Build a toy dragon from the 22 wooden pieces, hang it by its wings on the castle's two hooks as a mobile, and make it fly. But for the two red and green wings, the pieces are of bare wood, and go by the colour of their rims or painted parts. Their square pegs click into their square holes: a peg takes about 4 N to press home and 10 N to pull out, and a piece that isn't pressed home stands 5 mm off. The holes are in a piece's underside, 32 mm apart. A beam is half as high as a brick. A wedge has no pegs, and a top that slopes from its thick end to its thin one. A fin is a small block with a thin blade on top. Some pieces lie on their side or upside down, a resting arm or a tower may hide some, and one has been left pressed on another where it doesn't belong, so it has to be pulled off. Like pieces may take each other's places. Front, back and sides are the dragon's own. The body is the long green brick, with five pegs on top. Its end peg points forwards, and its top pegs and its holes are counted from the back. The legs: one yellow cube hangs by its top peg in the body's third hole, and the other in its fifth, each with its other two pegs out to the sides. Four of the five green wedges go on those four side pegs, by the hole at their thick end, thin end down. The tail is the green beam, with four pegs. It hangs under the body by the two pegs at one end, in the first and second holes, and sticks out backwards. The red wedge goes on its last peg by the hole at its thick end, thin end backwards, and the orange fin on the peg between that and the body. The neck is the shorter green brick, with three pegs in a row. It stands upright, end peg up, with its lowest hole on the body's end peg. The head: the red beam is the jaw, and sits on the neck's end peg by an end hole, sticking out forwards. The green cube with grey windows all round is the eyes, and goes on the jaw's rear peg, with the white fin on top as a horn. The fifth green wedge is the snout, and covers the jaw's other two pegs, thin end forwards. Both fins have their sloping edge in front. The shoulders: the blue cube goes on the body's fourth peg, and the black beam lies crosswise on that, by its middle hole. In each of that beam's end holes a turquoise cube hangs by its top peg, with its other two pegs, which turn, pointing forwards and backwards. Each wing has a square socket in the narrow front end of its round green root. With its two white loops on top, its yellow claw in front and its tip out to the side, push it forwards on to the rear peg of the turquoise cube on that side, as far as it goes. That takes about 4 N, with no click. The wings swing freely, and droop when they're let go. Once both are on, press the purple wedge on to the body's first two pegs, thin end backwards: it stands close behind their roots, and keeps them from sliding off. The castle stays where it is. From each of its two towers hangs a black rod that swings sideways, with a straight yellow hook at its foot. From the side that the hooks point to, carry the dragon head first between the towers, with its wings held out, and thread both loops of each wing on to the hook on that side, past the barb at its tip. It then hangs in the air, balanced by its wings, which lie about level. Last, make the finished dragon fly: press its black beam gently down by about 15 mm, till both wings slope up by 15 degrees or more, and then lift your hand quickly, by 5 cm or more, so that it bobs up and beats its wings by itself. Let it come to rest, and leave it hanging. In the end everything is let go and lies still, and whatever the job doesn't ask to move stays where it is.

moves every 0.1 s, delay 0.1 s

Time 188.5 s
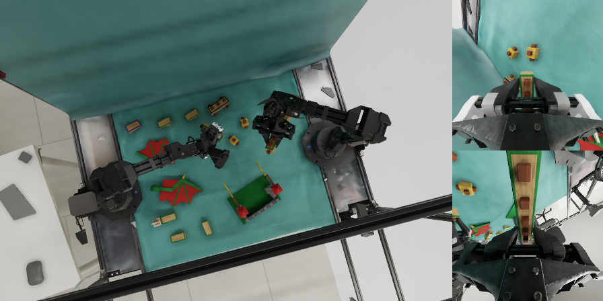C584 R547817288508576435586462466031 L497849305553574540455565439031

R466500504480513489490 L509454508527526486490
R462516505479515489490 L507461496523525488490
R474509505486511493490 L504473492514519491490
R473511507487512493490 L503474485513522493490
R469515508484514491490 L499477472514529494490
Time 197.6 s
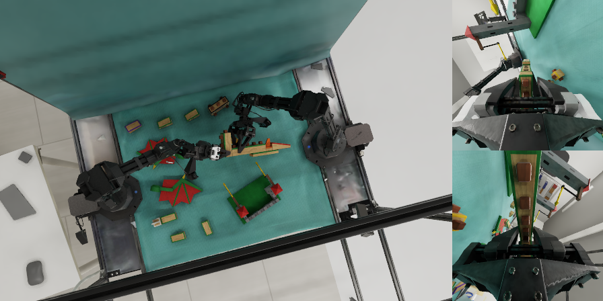C584 R516840283484517403544413477031 L504835283588546494456587523049

L491495501
L482489501
L475479511499491498500
L472472520497482497500
R502504499503499498490 L475473529493471496500
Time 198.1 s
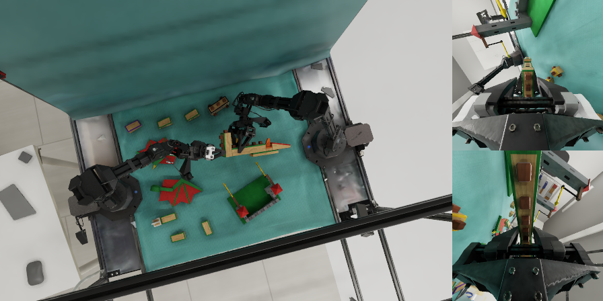C584 R516840283484518403544413477031 L497828285590544501456588519049

R505507498507498497490 L480477532491464496500
R508512498513497494490 L482485540487460498500
R511514498518496492490 L484489545485460498500
R514518500522495492490 L484492554484460499500
R515520501525495492490 L486489557486462497500
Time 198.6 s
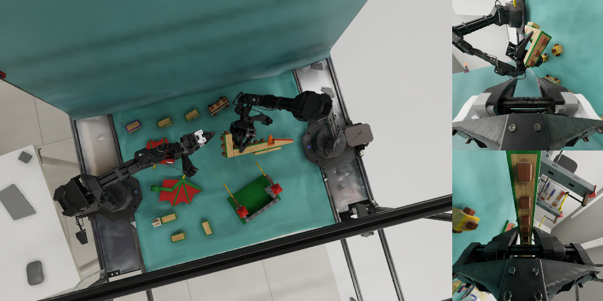C584 R519845284489538408538416461031 L488821303577545544461589477049

R511514499517496494490 L492492540489475498500
R509513503518497495490 L490497537486475499500
R510515509522498495490 L485499541482469498500
R508515514527499497490 L481501540478465498500
R507514518528499498490 L479503535476465498500
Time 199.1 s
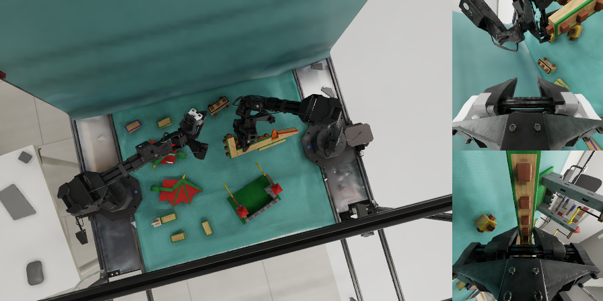C584 R523851289496567425534431436031 L480820319553558562481579442049

R504510521528500501490 L480506524474467498500
R502508524528500503490 L481508515472468498500
R498504527528501505490 L485511505470471498500
R495500528528501506490 L487514500469472498500
R492494528527501508490 L488536506470477498500
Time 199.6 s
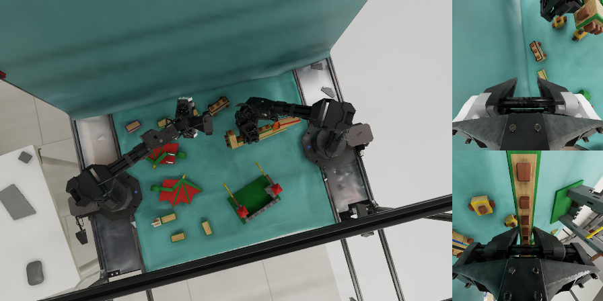C584 R523853301491591459534465413031 L472825323527583549518546413049

R489490529527501510490 L488556513471480498500
R488496525523501511490 L485565518474483497500
R488504521520500510490 L484563519477484497500
R492517512512499506490 L488552517483487496500
R496524504506498503490 L492544515488490496500
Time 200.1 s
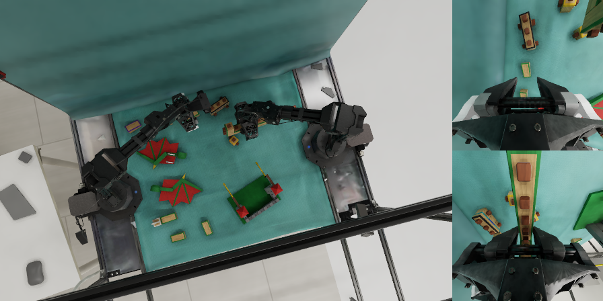C584 R518852312476597489533498406031 L465851326521596518544508410049

R499524499503498501490 L497531512493494497500
R500522498 L500524509497497498500
R500516497 L501513507
R500512497501497498490 L500506506
R500509497501497498490 L498502505
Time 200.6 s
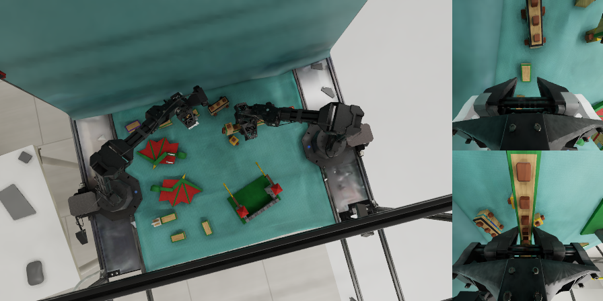C584 R518857312475596491532500405031 L465860328524596513549500413049

R500509497 L498503505
R499508498 L499501504
R499508497 L499500504
R499505498 L500500502
R499502499 L500499502
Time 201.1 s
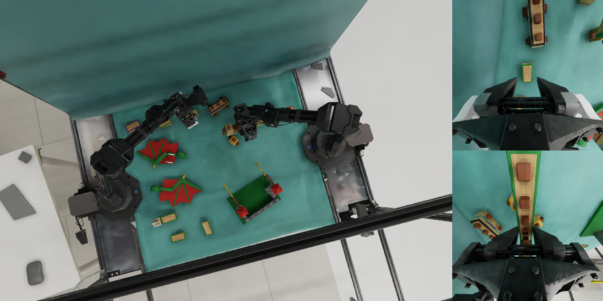C584 R518859312476597491534500406031 L464861329523596513549500413049

L501498502
L501498502
L501499501
hold
hold
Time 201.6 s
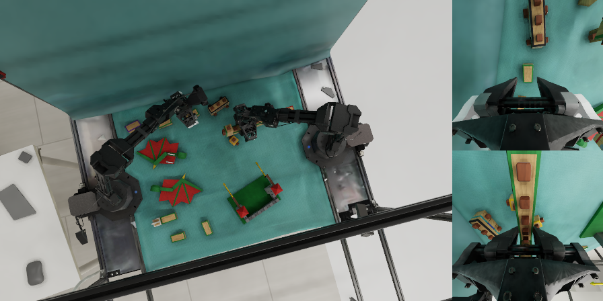C584 R518859312476597492534500406031 L464861329523596514549501413049

R496499508
R493500515
R490502518
R490505518
R492505512
R492503505
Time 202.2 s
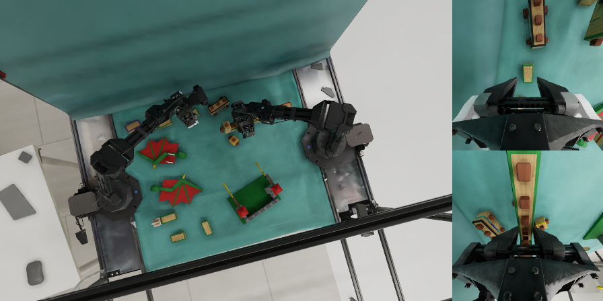C584 R516862316478597491536500407031 L464861329523596514549501413049

R493501503
R494500502
R496499502
R496498502
R497497502
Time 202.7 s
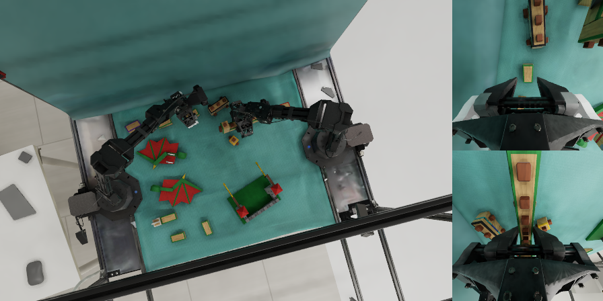C584 R514863316477597491535500406031 L464861329523596514549501413049

R497497502
R497497502
R497497502
R498498502
R499498502
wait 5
R500500501
R500500502
R500500502
hold
hold
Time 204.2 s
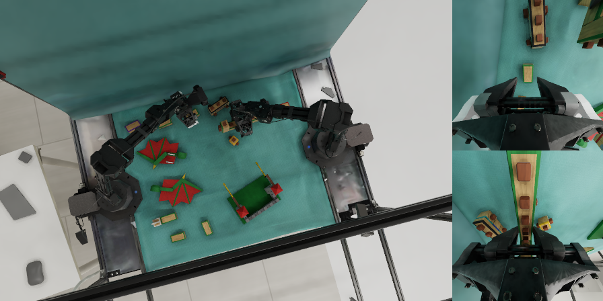C584 R514863317476597491535500406031 L464861329523596514549501413049

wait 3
R500501500
R501502500
R501504499
R502505499
R502504499
R503505499
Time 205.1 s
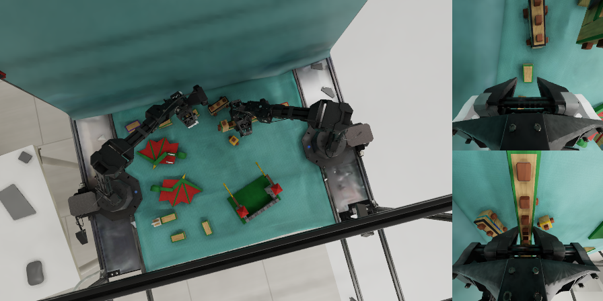C584 R513862317475597492534501406031 L464861329523596514549501413049

R503505498
R504505499
R503505498
R503505498
R503504499
R503503498
R503503499
R503503499
R503502499
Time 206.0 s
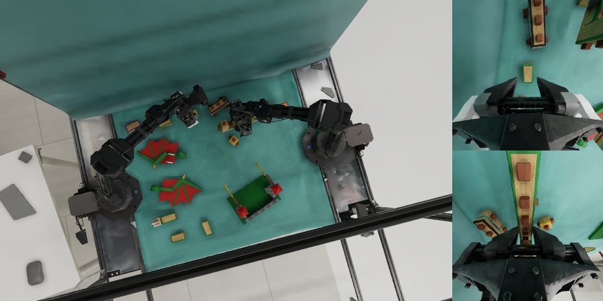C584 R513863317475597492534501406031 L464861329523596514549501413049

R501498500
R499494500
R501495499
R501494500
R499495500
R498496500
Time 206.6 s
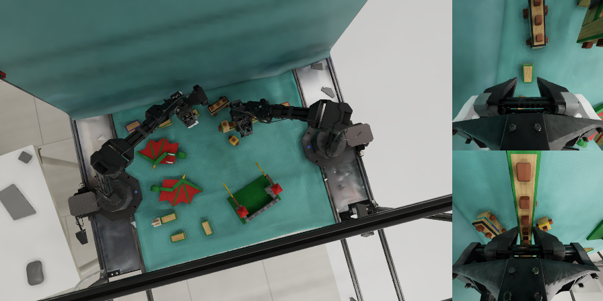C584 R514863317477597491535500406031 L464861329523596514549501413049

R498496500
R498496500
R498496500
R498495500
R498496500
R498496500
R498496500
R499497500
R499498500
R499498500
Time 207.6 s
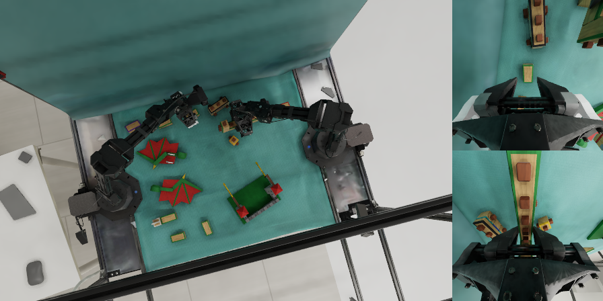C584 R514863317477597491535500406031 L464861329523596514549501413049

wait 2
R498500499
R496500499
R496500500
R497500500
R497501500
R497500500
R497500500
R499502499
R499502500
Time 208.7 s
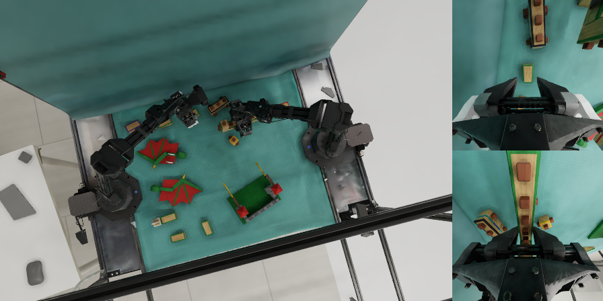C584 R513862317476597492534500406031 L464861329523596514549501413049

R500502499
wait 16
R501501501
hold
hold
hold
hold
R501502499
R502503499
R501504499
R502505500
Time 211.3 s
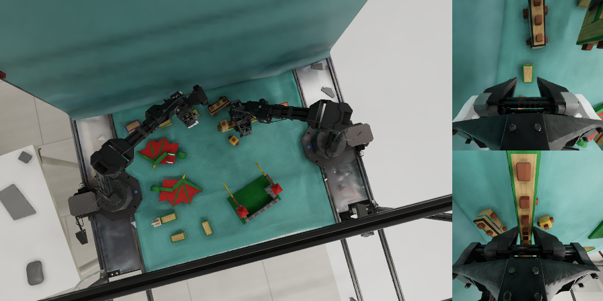C584 R513862317475597492534501406031 L464861329523596514549501413049

R503505500
R503504499
R503504499
R503503499
R503503499
R503503499
R503503499
R503503499
R502502499
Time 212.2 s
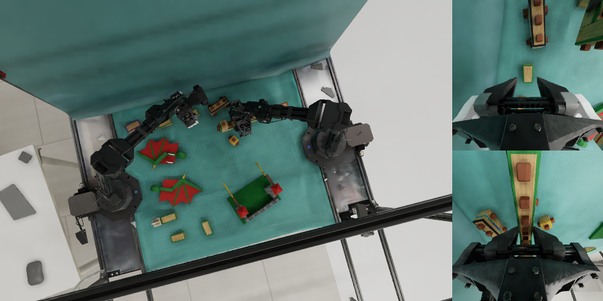C584 R513863317475597492534501406031 L464861329523596514549501413049

R502501500
R502501500
R502501499
R501498500
R500495501
R501494500
R501493500
R499495501
R498496501
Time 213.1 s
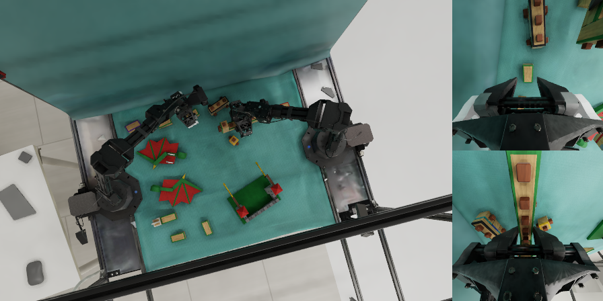C584 R514863316477597491535499406031 L464861329523596514549501413049

R497496501
R497495501
R497495501
R497496501
R497496501
R498496501
R498496501
R498496501
R497496500
R498497501
R498497500
R498498500
R499498500
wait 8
R499501500
R498504500
R498504500
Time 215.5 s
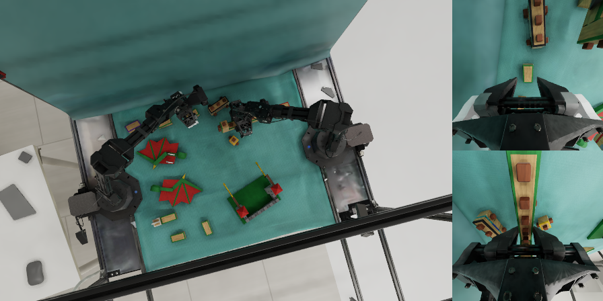C584 R513862317476597492534500406031 L464861329523596514549501413049

R499506499
R500506500
R501507499
R501506499
R502507500
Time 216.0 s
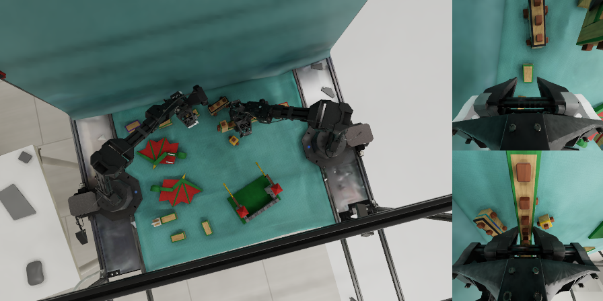C584 R513862317475597492534501406031 L464861329523596514549501413049

R502507500
R502506500
R502506500
R501504499
R501502500
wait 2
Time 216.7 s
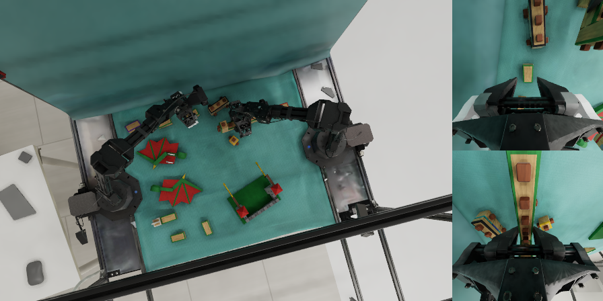C584 R513864316476597492534500406031 L464861329523596514549501413049

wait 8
R500503501
R501505501501500501490
R502507500
R504508499500500501490
R506510498
R507510498498500500490
R507509499
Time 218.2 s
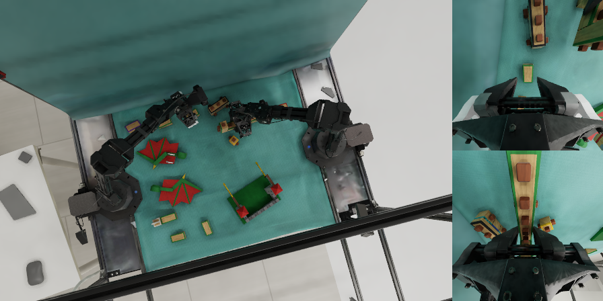C584 R513865316473596492535502406031 L464861329523596514549501413049

R507509499
R507508499
R507508499
R505505500500500497490
R503503500501501496490
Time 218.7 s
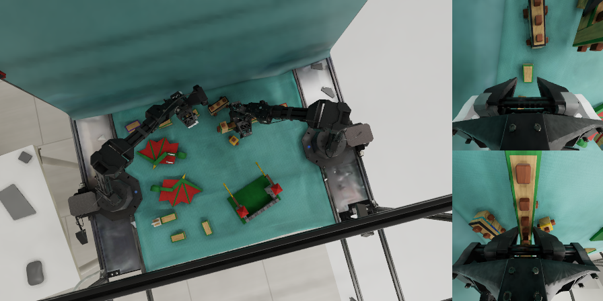C584 R512866316472596491535502406031 L464861329523596514549501413049

R502502501501501496490
R500499501
hold
hold
hold
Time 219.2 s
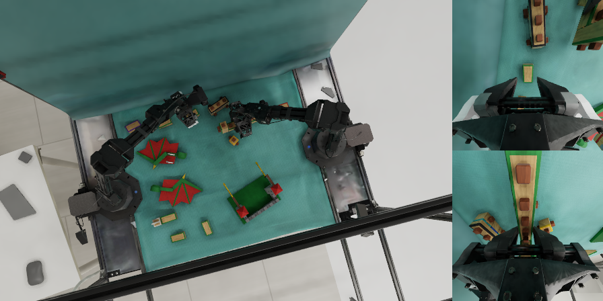C584 R513866317476597492535501406031 L464861329523596514549501413049

R498499500
hold
hold
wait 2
R500493499
R500485500
